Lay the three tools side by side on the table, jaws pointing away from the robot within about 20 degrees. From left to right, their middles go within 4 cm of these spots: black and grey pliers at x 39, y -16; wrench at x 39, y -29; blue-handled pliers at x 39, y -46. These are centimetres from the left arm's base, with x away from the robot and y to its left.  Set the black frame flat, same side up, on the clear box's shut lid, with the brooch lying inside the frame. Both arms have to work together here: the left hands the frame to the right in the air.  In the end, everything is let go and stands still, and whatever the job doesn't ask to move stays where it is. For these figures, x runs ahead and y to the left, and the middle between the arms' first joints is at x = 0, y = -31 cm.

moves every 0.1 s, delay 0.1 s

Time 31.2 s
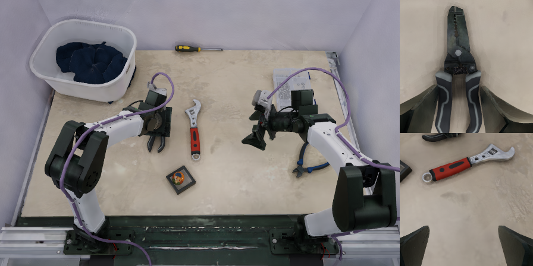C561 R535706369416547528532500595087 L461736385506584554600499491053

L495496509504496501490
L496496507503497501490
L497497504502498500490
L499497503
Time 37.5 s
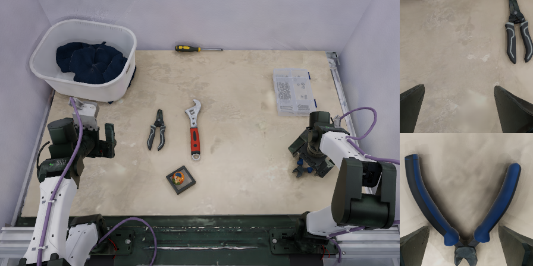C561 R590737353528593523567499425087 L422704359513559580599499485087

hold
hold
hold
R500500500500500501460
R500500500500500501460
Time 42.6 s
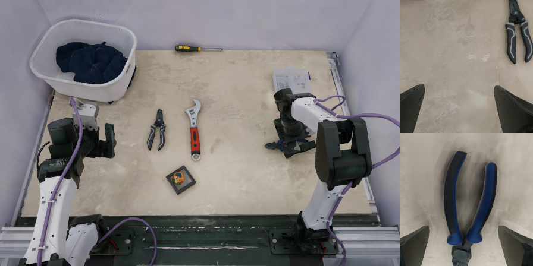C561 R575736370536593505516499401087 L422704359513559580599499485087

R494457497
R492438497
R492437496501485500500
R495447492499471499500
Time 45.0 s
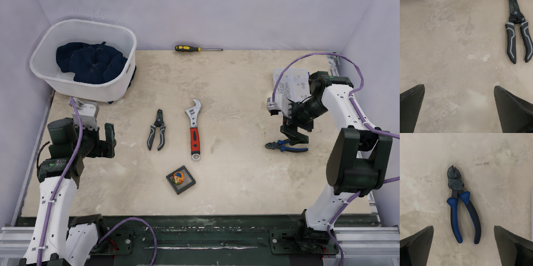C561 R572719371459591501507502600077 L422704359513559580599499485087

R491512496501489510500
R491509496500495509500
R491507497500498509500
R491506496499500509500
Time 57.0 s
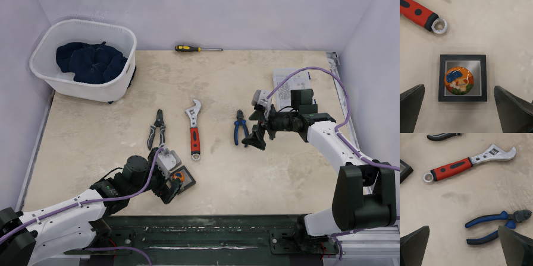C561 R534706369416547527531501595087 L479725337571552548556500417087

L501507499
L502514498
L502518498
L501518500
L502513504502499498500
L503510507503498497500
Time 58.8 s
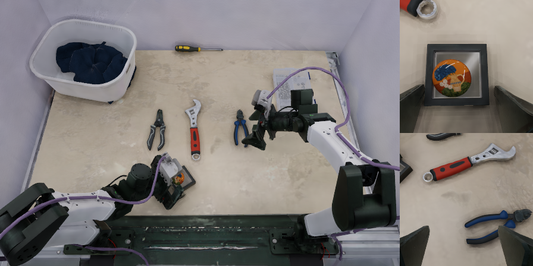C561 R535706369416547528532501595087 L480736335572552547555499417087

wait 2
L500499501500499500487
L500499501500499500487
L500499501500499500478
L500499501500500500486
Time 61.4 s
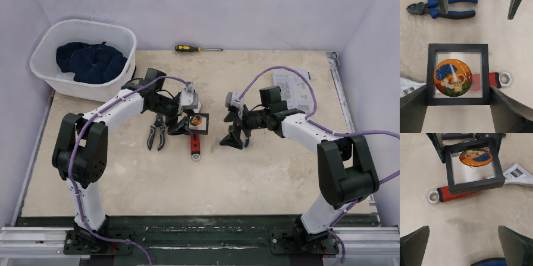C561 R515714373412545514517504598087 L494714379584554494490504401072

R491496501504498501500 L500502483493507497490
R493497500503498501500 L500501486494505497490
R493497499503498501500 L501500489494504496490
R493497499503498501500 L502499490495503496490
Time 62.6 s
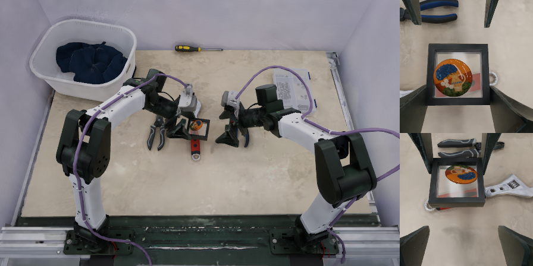C561 R512713373411544514515500599087 L494714374585551485484498401072

R501502498
R501502498
R501502498
R501502498
R495501498
R489500498
R483500499
R480499501
R482500504
R483500507
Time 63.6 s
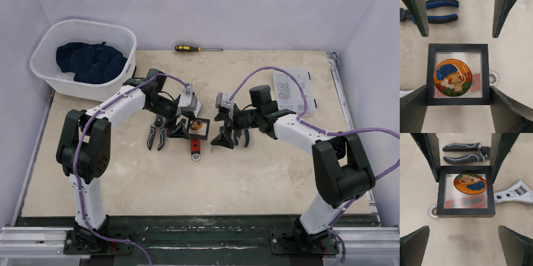C561 R507713371411544512514501599087 L494714374585551485484498401072

R483498508
R482496509
R482493510
R480492509
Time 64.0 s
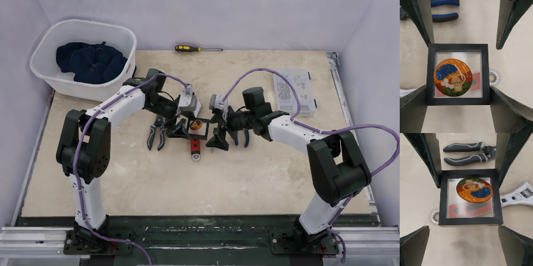C561 R504715371412546513516503599087 L493714375585551486485498401072

R482491507503499502500
R485490506503498503500 L502499499
R487489505503497503500 L504498498
R488489504503497503500 L504498498
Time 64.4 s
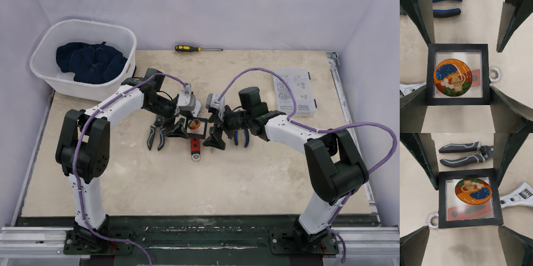C561 R503716372413547514518503598087 L492715375584552487486498401072

R488489504503497503500 L504498498
R488489504504497503500 L504498498
R488489504504496503500 L504498498
R490489503504496503500 L504498497
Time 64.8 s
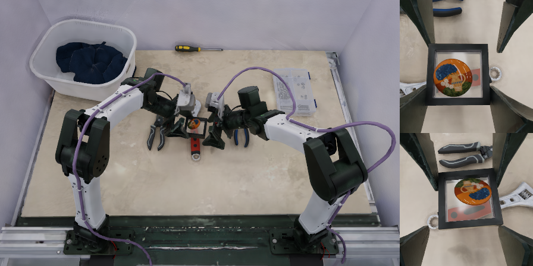C561 R502716373413548514518504598087 L491715376584553488487498401072

R491489502504496503500 L505498496
R492490500504497504500 L506498495
R492490500504497504500 L506498494499502498490
R493490500504497504500 L506498495
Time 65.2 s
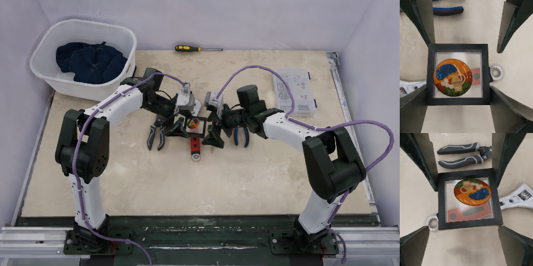C561 R502715373413548514518504598087 L491715376584553489487499401072

R493490500504497504500 L506498495
R493490500504497504500 L506498495
R493490500504497504500 L506498495
R493490500504497504500 L506498495
R493490500504497504500 L506498495
R493490500504497504500 L506498495
R493490500504497504500 L506498495
R500490499504497504500 L506498495
R508490499504497504500 L506498495
R517490498504497504500 L506498495
R525490497504497504500 L506498495
R529491495504497503500 L505498494
R531493494503498502500 L503499493497501499490
R526496495 L498501495497500501490
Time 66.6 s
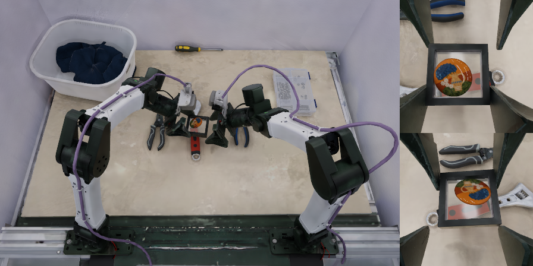C561 R505713373411544512514502599087 L494713376586549487484501401072

R522500496 L494504498497499502490
R522508496497503498500 L486506506498496505490
R523512497495505496500 L486506508500495505490
R523513498495506496500 L488506509500496504490
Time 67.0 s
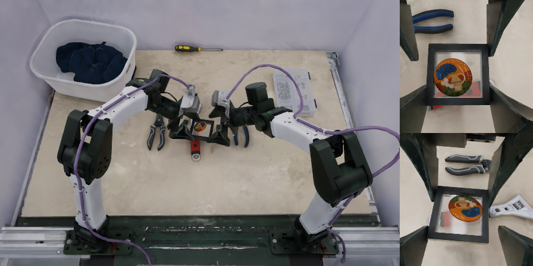C561 R504709372409540509509497600087 L496713372586548482481497402072

R524513498495507496500 L490505509502496504490
R521513497494506496500 L493505507502497504490
R514510496495504496500 L497504504502499503490
R506507497497502497500 L499502502
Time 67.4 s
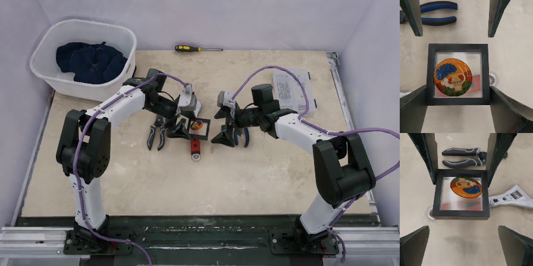C561 R510711372410542512513500599087 L494714374585550485484497401072

R503506498498501497500
R502504499
R501502500
hold
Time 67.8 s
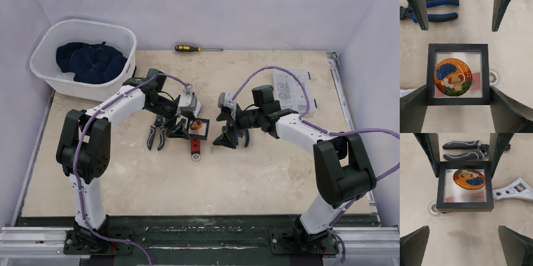C561 R511713371411544512514501599087 L493714374585551486485498401072

hold
R499498501
R499498501
R499498501
R499498501
R499498501
R499498501
R499498501
R494498504
R488498506
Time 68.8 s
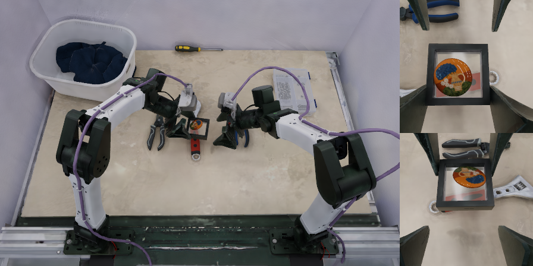C561 R510713372411545513514501599087 L493714375585551486485498401072

R483497509
R478498511
R476501509
R477504508
R478505506
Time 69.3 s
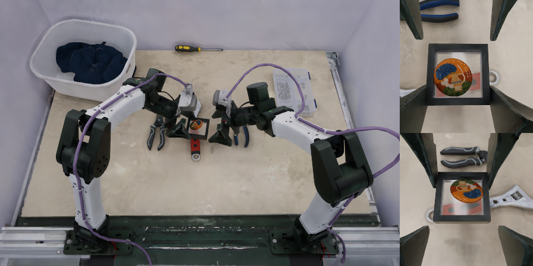C561 R505712373411545512513500599087 L493714375585551486485498401072

R478503506
R478502506
R479503505
R484503506
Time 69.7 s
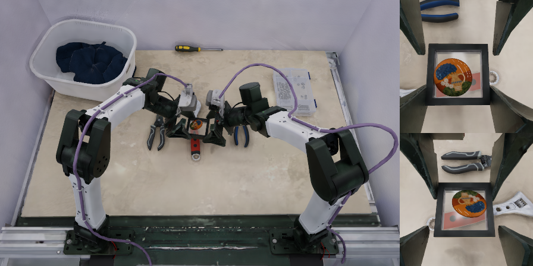C561 R501712373411545512513500599087 L493714375585551486485498401072

R488503505
R491503506
R492503506
R492503505
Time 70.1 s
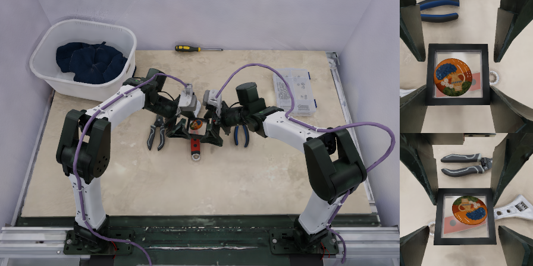C561 R500712373412545512514500599087 L493714375585551486485498401072

R492503505
R493502504
R496501502
R498499501
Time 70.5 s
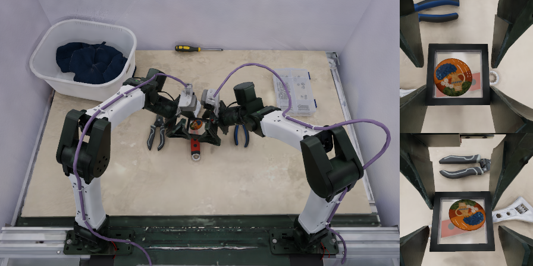C561 R498713374411545512514501599087 L493714375585551486485498401072

hold
hold
hold
hold
R500500499500500500488
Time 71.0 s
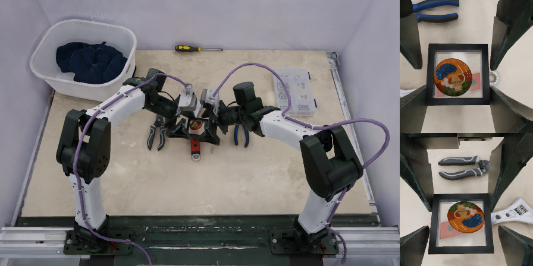C561 R498712375411544513515501599087 L493714375585551486484498401072

R500500499500500500488
R500500500500500500479
R501499500500500500487
R501499501500500500460
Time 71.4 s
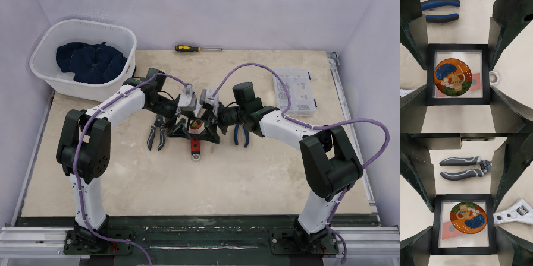C561 R498712374411544512514501599072 L493714375585551486484499401072

R501499501500500500460
R501499501500500500460 L500500499499499500514
hold
L500499499499499500516
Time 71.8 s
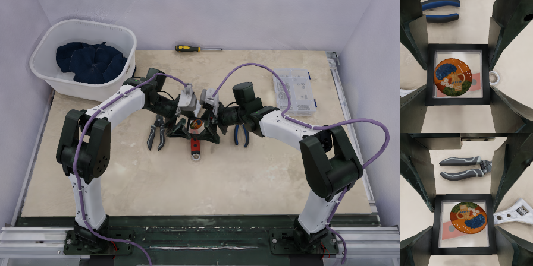C561 R498712374411544512514501599072 L493714375585551486484498401084

hold
hold
R502500500
R512499498 L491499501
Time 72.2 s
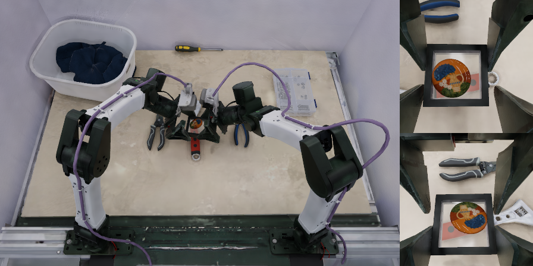C561 R497712375411544513514501599072 L493714375585551486485498401087

R522498496 L483499503
R537496497500501500490 L470498503
R549493497 L459497505
R560493506501504501490 L449491500502493501500
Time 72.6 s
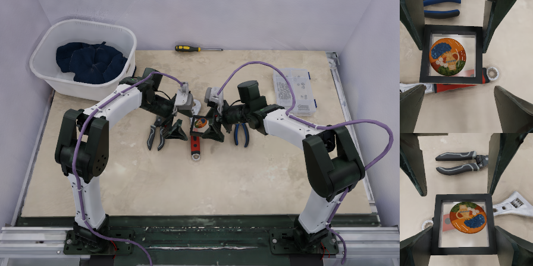C561 R506712377412545516518501598072 L487714376585551487487496401087

R563495513500505501490 L445485494502488501500
R563500520499506501490 L442477481502478502500
R562501524498506501490 L442467475504471502500
R560498530499506502490 L449467478504469503500
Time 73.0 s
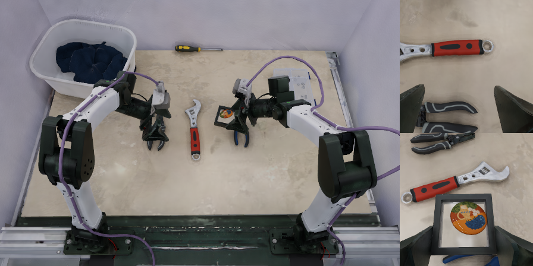C561 R527710386415546527530499595072 L470710371586551501505494400087

R559500533499507502490 L455472487504470504500
R559503531498507503490 L466485496501475505500
R558503531497507503490 L472498499498480505500
R557501532498507503490 L481504501498487505500
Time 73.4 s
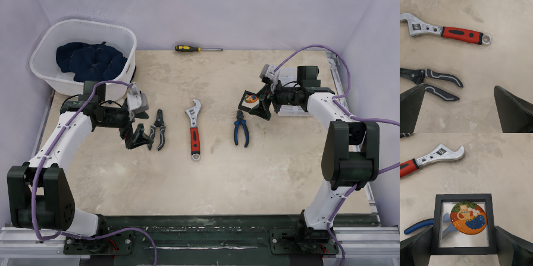C561 R551709402420545540543498590072 L459700366583551525530498405087

R557501532498507503490 L487506503499491504500
R556501531498508503490 L490506504500494504500
R556502531497508504490 L492505504501496504500
R556503532497508504490 L492504504502496504500
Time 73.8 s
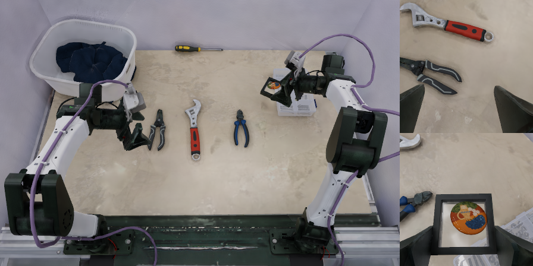C561 R569709414425546549553497585072 L458700365582551526533496406087

R556503532497509504490 L492504504502496504500
R546513525497507505490 L493504503502497504500
R536522518496505505490 L495502502501498503500
R517532507496502505490 L497501502
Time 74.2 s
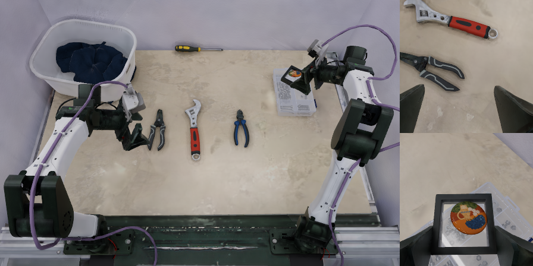C561 R588711426431545557562496578072 L456701366579554529536498407087

R504536500496500505490
R495530495498499504490
R495525495499498504490
R495519496499498504490
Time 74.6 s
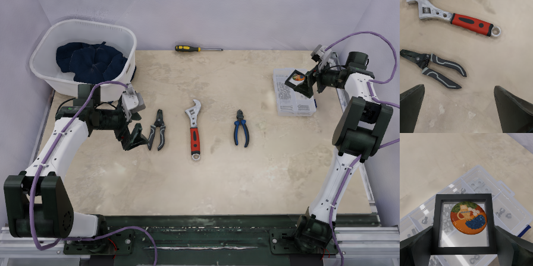C561 R590719427432546557564498577072 L456702366578554530537498407087

R495513496499498504490
R494509495499498504490
R494507495499498504490
R494508494499498504490
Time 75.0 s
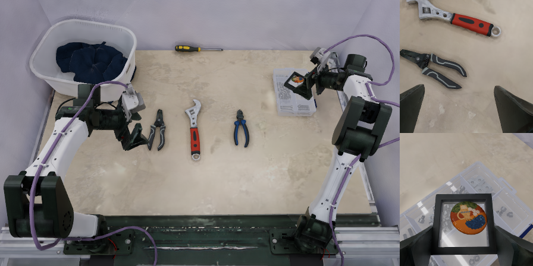C561 R590721428432546557563498577072 L456702366578554530537498407087

R494508494499498504490
R494507494498499504490
R495504496499499503490
R497501498
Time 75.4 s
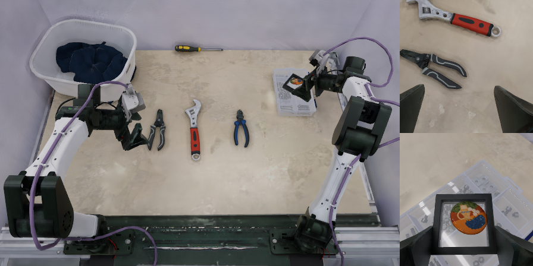C561 R589723426430545556563500578072 L456702366578554530537498407087

hold
hold
hold
hold
